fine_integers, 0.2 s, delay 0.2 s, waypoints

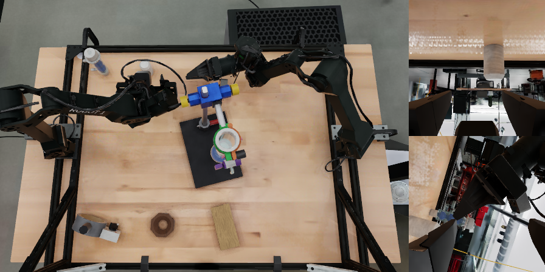R 213 46 124, -28 96 1, -32 -10 94, 62. L 221 174 92, 85 -2 -52, 1 100 -1, 62. Camera -160 -3 949, 21 1 -98, 0 -100 -1
21302,4648,12429,-6732,20747,22044,6219,22068,17426,9210,28,21232,-201,6174

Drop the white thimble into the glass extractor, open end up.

21358,4717,12452,-6728,20715,22022,6256,22792,18115,8816,-271,21138,-33,6220
